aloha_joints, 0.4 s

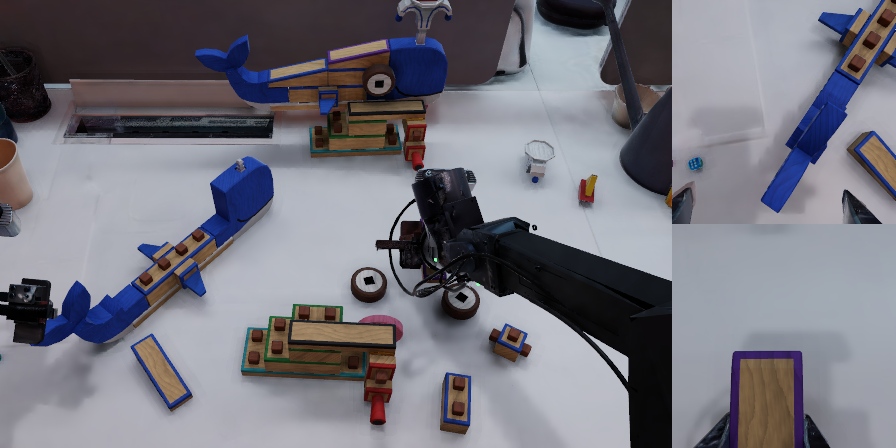R joints 22 119 84 -14 15 18, 513 -137 61, 66 0 -76, -1 -100 -1, 31. L joints 13 73 60 -41 9 14, 338 347 167, 57 -4 -82, -7 -100 0, 72. Camera 6 2 707, 64 0 -77, 1 -100 1
[0.223, 1.271, 1.050, -0.708, 0.162, 0.240, 0.82, 0.384, 2.080, 1.461, -0.246, 0.269, 0.313, 0.35]

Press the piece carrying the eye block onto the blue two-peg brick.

[0.223, 1.271, 1.050, -0.708, 0.162, 0.240, 0.81, 0.413, 1.920, 1.288, -0.287, 0.396, 0.487, 0.21]
